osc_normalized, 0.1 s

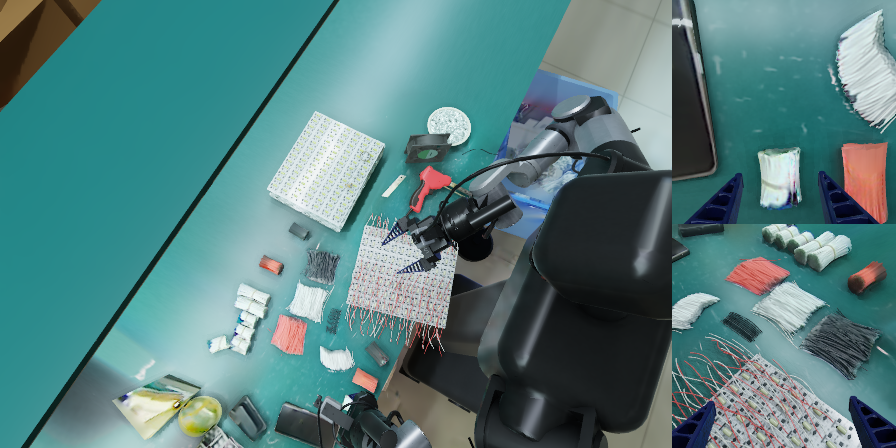R 278 -8 174, 48 72 -50, 83 -56 0, 80. L 203 366 89, 37 1 -93, 3 -100 0, 47. Camera 314 228 1143, 13 -24 -96, -87 -49 0

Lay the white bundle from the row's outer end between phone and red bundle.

done
